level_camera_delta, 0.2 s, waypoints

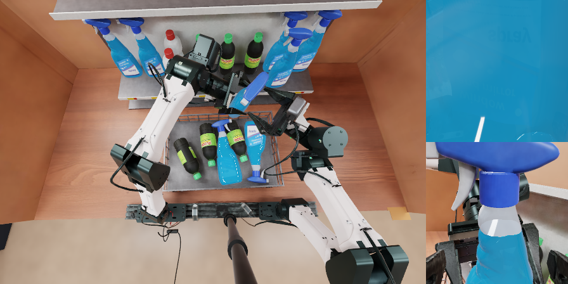R 124 412 242, -82 -22 52, 56 -23 79, 79. L 100 472 284, 87 48 -12, 29 -30 91, 82. Camera 792, -1 95 30, 100 1 0

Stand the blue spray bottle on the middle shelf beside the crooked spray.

R486495512501501500499 L499498500501500500460
